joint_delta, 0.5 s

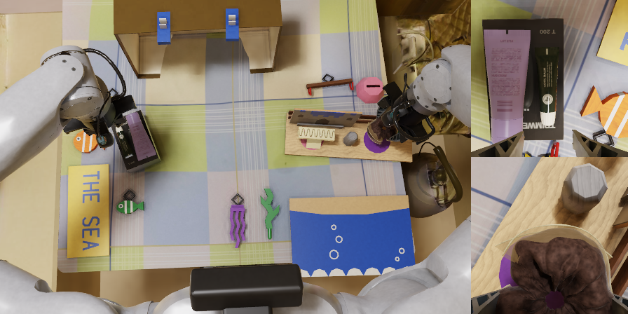R joints 16 -42 -70 -77 30 -24 41, 373 -343 76, -9 23 -97, 91 41 1, 48. L joints 8 -27 8 -103 15 -29 -74, 383 261 160, 0 0 -100, -33 94 -1, 26. Camera 91 11 1116, 22 -1 -98, -5 -100 0

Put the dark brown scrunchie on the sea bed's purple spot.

R476505504503493502486457 L500500500500500500500499
